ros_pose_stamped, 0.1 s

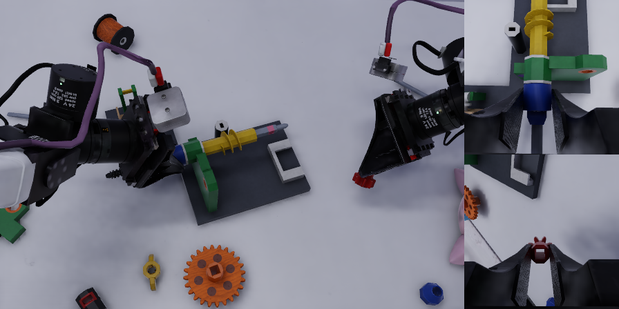R 321 -233 78, 0 69 -73, 44 -65 -62, 20. L 328 60 88, 28 -82 -50, -94 -33 1, 30. Camera 3 12 706, 47 -5 -88, -1 -100 5
right_pose: {position: {x: 0.3209, y: -0.2327, z: 0.0783}, orientation: {x: -0.906, y: -0.209, z: -0.083, w: 0.360}}
right_gripper: {position: 0.0198}
left_pose: {position: {x: 0.3284, y: 0.0604, z: 0.0881}, orientation: {x: 0.706, y: -0.500, z: 0.406, w: 0.294}}
left_gripper: {position: 0.0299}

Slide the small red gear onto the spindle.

right_pose: {position: {x: 0.3298, y: -0.2208, z: 0.0862}, orientation: {x: -0.923, y: -0.092, z: -0.023, w: 0.372}}
right_gripper: {position: 0.0000}
left_gripper: {position: 0.0000}
